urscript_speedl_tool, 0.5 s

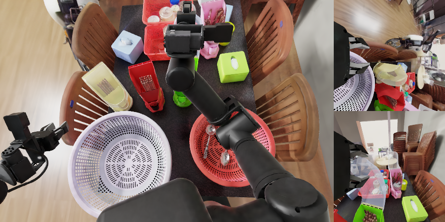R 22 489 508, 7 47 88, -4 88 -46, 61. L -475 636 176, -5 71 71, 100 0 7, 47. Camera 937, -9 94 33, 100 10 0

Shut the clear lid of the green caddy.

speedl(in_tool([-0.005, 0.038, -0.032, -0.01, -0.02, -0.01]), a=5) # right
rq_move(111) # right
speedl(in_tool([0.000, 0.000, 0.000, 0.00, 0.00, 0.00]), a=5) # left
rq_move(144) # left
